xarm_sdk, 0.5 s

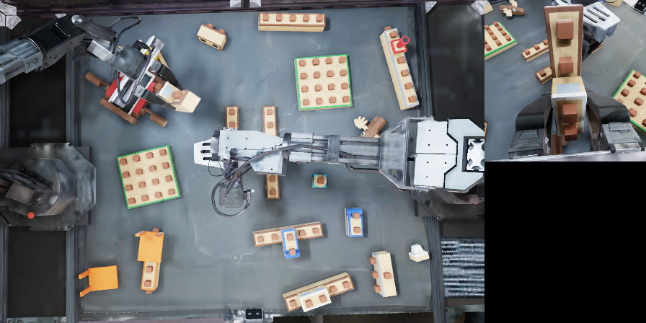R 67 41 45, 0 0 -100, -1 -100 0, 63. L 177 156 120, -49 -72 -48, -83 55 2, 31. Camera -8 15 856, 7 1 -100, -3 -100 -1
right.set_servo_cartesian([67.3, 41.4, 44.8, 180.0, -0.2, -0.4])
right.set_gripper_position(826)
left.set_servo_cartesian([177.2, 155.9, 119.8, 177.3, -61.0, -121.1])
left.set_gripper_position(407)

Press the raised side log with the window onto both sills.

right.set_servo_cartesian([68.4, 39.6, 27.0, 179.8, -0.2, -0.4])
right.set_gripper_position(833)
left.set_servo_cartesian([177.1, 155.9, 119.2, 177.0, -61.1, -120.8])
left.set_gripper_position(0)
